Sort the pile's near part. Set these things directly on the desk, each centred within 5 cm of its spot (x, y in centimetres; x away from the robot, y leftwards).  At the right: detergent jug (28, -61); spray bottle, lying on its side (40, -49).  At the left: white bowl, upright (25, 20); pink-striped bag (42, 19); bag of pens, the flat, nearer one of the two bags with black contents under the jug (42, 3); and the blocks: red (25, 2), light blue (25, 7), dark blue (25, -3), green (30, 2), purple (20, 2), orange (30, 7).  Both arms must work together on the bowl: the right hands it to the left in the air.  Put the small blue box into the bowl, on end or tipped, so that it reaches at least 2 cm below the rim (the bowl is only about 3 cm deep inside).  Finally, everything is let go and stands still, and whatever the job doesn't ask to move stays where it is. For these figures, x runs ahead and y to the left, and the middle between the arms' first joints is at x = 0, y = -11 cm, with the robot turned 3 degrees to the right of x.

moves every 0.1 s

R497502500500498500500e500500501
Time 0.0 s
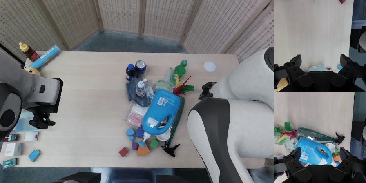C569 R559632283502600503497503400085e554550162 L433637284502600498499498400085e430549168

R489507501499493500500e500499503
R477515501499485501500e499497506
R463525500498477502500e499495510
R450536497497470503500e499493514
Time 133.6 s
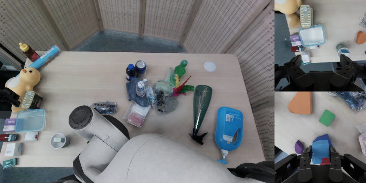C569 R468688265505600493575501566034e537547223 L386642291499598483600500494084e424542194

R425515486
R432520489499499499490
R449531495
R462540500
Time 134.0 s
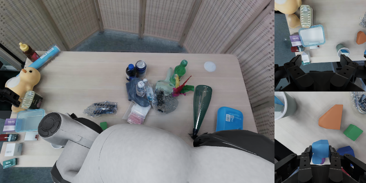C569 R449691260505600492573502568034e529553232 L386642291499598483600500494084e424542194

R478544503
R486545505
R491539505
R491534505
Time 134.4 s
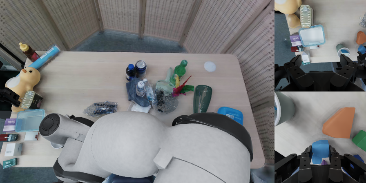C569 R447702261507599490573502568034e524560240 L386642291499598483600500494084e424542194

R492524504
R492515503503501501490
R492509503503501501518
R492506503503501501518
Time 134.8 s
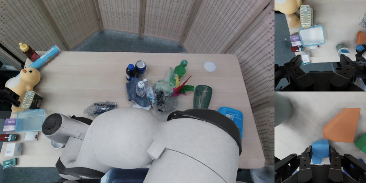C569 R446705261507599489574502568037e522562242 L386642291499598483600500494084e424542194

R493506503503501501518
R494507502503501501513
R499505499503500501500
R504503496503500501500
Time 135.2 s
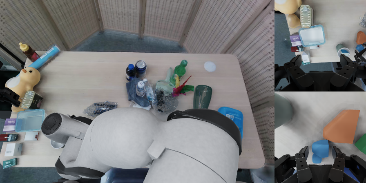C569 R446705261507599489574502568052e522562242 L386642291499598483600500494084e424542194

R504503496503500501500
R504503496503500501500
R503502497503501501500
R502501498503501501500
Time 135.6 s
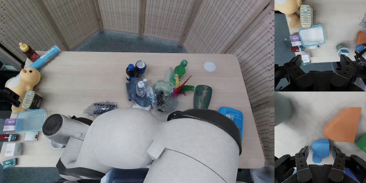C569 R446705260507599489574502568052e522562242 L386642291499598483600500494084e424542194

R502501499503501501500
R501500500503500501500
R501500501503500501500
R503486500503500500500
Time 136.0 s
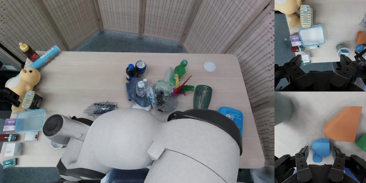C569 R446705260506599489574503568052e523562241 L386642291499598483600500494084e424542194

R504473500503500500500
R510460500
R516451498
R536458495499500497500
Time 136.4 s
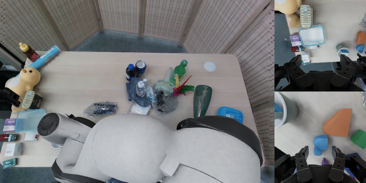C569 R447695261506599490574502567052e527557236 L386642291499598483600500494084e424542194

R555468491498499495500
R575482486496499494500
R588491483496499494500
R590497482496499495500
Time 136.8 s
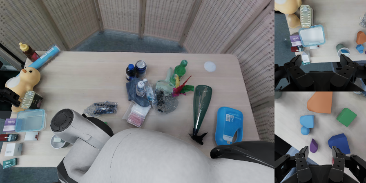C569 R465690258510598485574503567052e534549226 L386642291499598483600500494084e424542194

R587499483497499495500
R569499487499499496500
R553499490500499497500
R532498493
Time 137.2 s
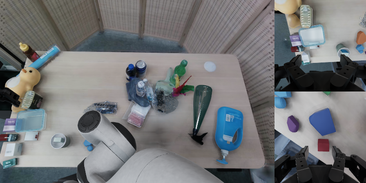C569 R485690254514597481574502567052e539545216 L386642291499598483600500494084e424542194

R517498496
R508498498
R504499499
R502500499
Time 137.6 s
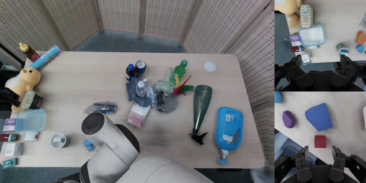C569 R487690253515597482574501568052e540544212 L386642291499598483600500494084e424542194

R502500498
R502500498
R502500498
R502500498
R502500499
R502500499
hold
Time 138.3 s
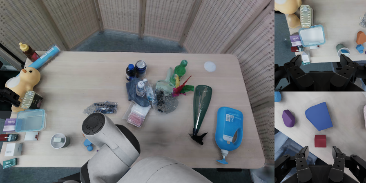C569 R488690253515597482574501568052e540544212 L386642291499598483600500494084e424542194

hold
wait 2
R501511500
R501521499501499501500
R502532497
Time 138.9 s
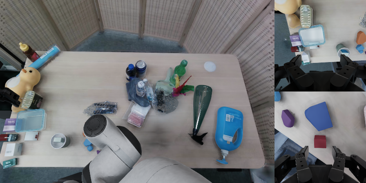C569 R488692253514598484573501569052e540544213 L386642291499598483600500494084e424542194

R503540496
R502539496
R500536497
R499531498
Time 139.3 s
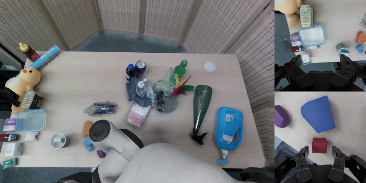C569 R490700251514598484572501570052e539546222 L386642291499598483600500494084e424542194

R498528499
R497520499
R496514499
R495509500500501499460
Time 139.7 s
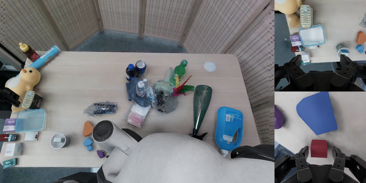C569 R491705251514597483572502569051e538548227 L386642291499598483600500494084e424542194

R494507502501501499460
R494506502501501499460
R495506503500501499460
R495506503500501499467
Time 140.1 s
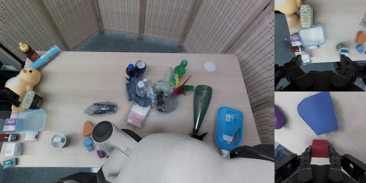C569 R490705251514598483572502569033e538548227 L386642291499598483600500494084e424542194

R496507503500501499467
R498497501500501499467
R501488499
R501475498
R504464498
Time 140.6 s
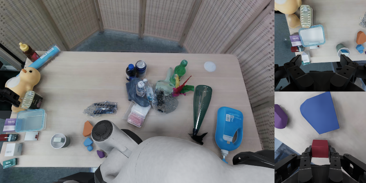C569 R489702250513597481573503568033e538547224 L386642291499598483600500494084e424542194

R506463500
R507466501502499498490
R507477501502499498490
R507487500
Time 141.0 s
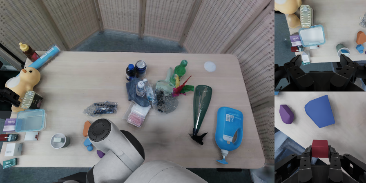C569 R490693250513598484573502568033e540544211 L386642291499598483600500494084e424542194

R505495499
R504499497
R502500497
R501500498
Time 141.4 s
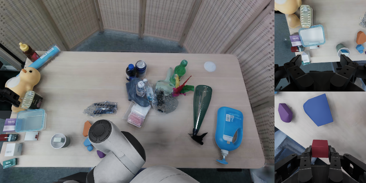C569 R491692250514598484573501569033e540543209 L386642291499598483600500494084e424542194

R501499498
R501499498
R501499498
R501499498
R501499498
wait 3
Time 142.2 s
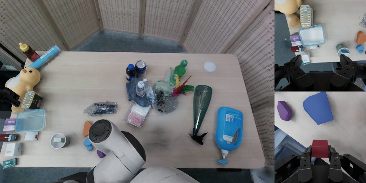C569 R491692250514598483573501569033e540543209 L386642291499598483600500494084e424542194

R498499501
R498499501
R498499501
R489498505500493500490
R481496510500486500490
R468495516500476499490
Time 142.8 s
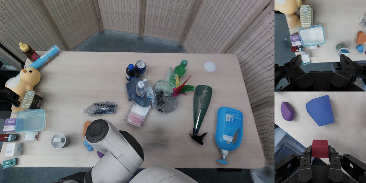C569 R489691251516598485567500574033e540543210 L386642291499598483600500494084e424542194

R459496520499469499490
R447500524498469500490
R439504526497471500490
R437512527497475500490
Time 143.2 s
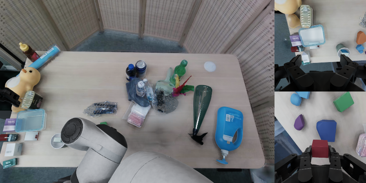C569 R476687258520598493541498591033e538546218 L386642291499598483600500494084e424542194

R437519528496479500490
R449533523496486500490
R461545519496491499490
R476549513497496499490
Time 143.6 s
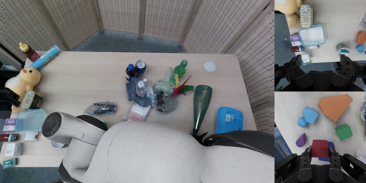C569 R463692264521598494526500597033e532552232 L386642291499598483600500494084e424542194

R485548508
R489542505
R490536505
R490526504
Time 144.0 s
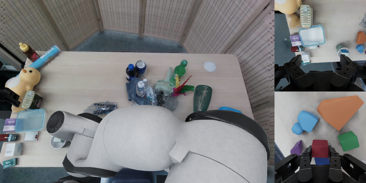C569 R462701265523597492525503597033e528558241 L386642291499598483600500494084e424542194

R490519504
R490513504502501501517
R491511504503501501517
R492510504503501501517
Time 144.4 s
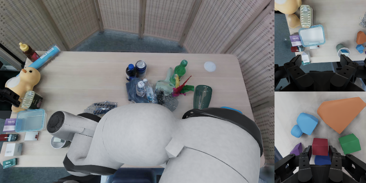C569 R462702265523597491525503597043e528560242 L386642291499598483600500494084e424542194

R493511504503501501511
R498509501
R502506499
R502506499
R502506499
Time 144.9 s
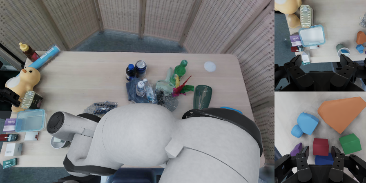C569 R462703265523597491525503597050e528560242 L386642291499598483600500494084e424542194

R501506499
R500505500
R501504501
R500504502
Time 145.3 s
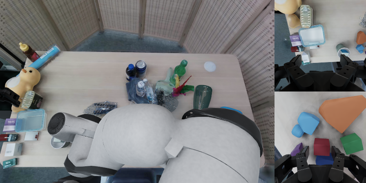C569 R462703264522597491525503597050e528560242 L386642291499598483600500494084e424542194

R500503502
R500504502
R500504502
R500504502
R500504502
R500504502
R501503501
R500502500
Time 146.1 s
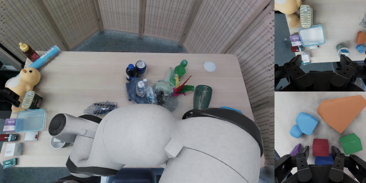C569 R462704264522597493526501597050e528560242 L386642291499598483600500494084e424542194

hold
hold
hold
hold
R499487500
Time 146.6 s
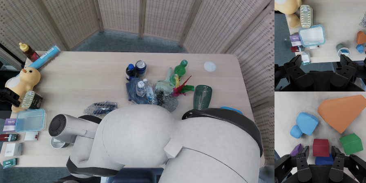C569 R462704264522597493526501597050e528559241 L386642291499598483600500494084e424542194

R498473499
R501457501500502500535
R506446500499504500535
R528445503498512500533 L513503500501502500500
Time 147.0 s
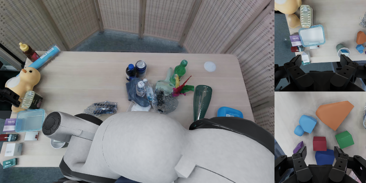C569 R461694266520598495530499595065e531555235 L386642291499598483600500494084e424542194

R548449507498519500524 L526507501501504500500
R569454510498525500516 L549513501502506500500
R581458510498529500507 L566517502503508499500
R587459509499531500500 L580521502504509499500
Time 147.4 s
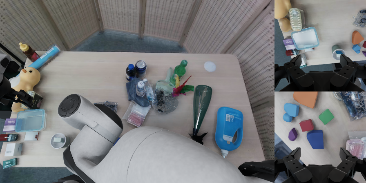C569 R477681271516598489555501584085e539546220 L399646291497599484599501487084e424542192

R588460508500532500500 L587523501505509498500
R587461507500532500500 L589525500505508497500
R585462506500532501500 L588526499505508497500
R584464506500530501500 L587527499505508497500
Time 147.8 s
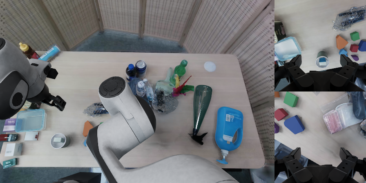C569 R503670276512598486581499559085e545542200 L425654292496599490597502476084e425542189

R583466506499528502500 L586528500505508497500
R582468506499526502500 L586529500504507497500
R580470506499525503500 L585531501503507497500
R578473507499524503500 L584534503501506497500
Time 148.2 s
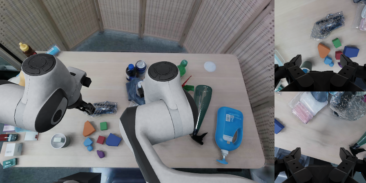C569 R528660281507599485594498533085e548542187 L450661291497600496594502466084e426542192

R578474507498523503500 L585537504500505498500
R572478507498521503500 L585539505500504498500
R568480507498519502500 L586541506499504498500
R552485505497514501500 L587541508499504498500
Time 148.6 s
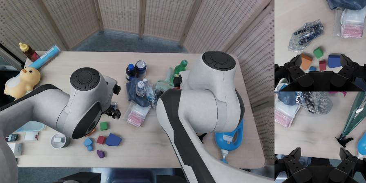C569 R551653284501599486600500509085e548543183 L474670290498600500591502459084e432541203

R538487504497510501500 L588542510499504498500
R520492502496505501500 L583542510498504498500
R508495501496501501500 L577541510498503498500
R502497499496499500500 L561535510498502499500
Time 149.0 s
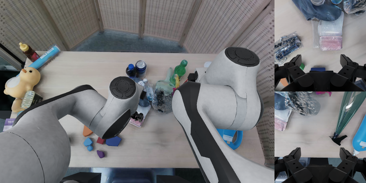C569 R558651285500599486600501502085e548543183 L497679290500600502589501454084e442543217

R501498499496499500500 L546529510
R501499499496499500500 L528521510
R500499499496499500500 L516514510
R500499499496499500500 L509509508
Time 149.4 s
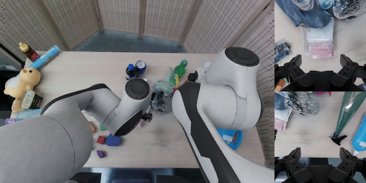C569 R558651285500599486600500502085e548543183 L505684291500600501588501453084e447545224

R500499499496499500500 L507507507
R500499499496499501500 L506506506
R500499499496499501500 L505507505
R500499500497499500500 L505507505
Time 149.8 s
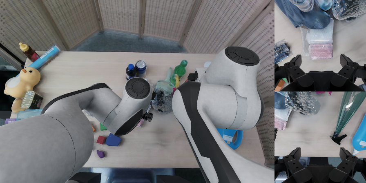C569 R558651285500599486600500502085e548543183 L505684292500600501588501453084e447546224

R500500500497499500500 L505507504
R500500500497499500500 L505507504
R500500500497499500500 L505507504
R500500500497499500500 L505507504
R500500501497499501500 L505507504
L504507504
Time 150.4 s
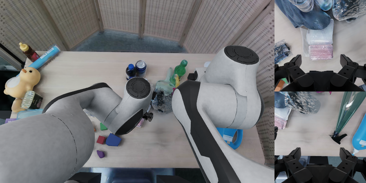C569 R558650284500599484600500502085e548543184 L506685292500600501588501453084e448546225

R501501502 L503506503
L502504502
L501502501
hold
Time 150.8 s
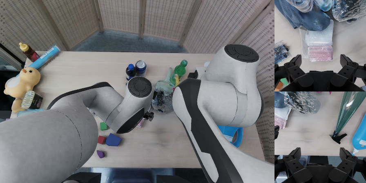C569 R558650284500599483600501502085e548543185 L507686293500600500589501454084e449547227

hold
hold
hold
hold
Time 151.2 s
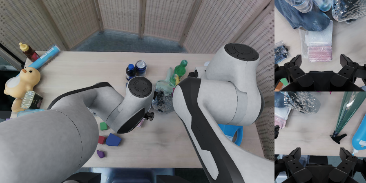C569 R558651285500598483600501503085e548543186 L507686293500600501589501454084e449547227

hold
hold
hold
hold
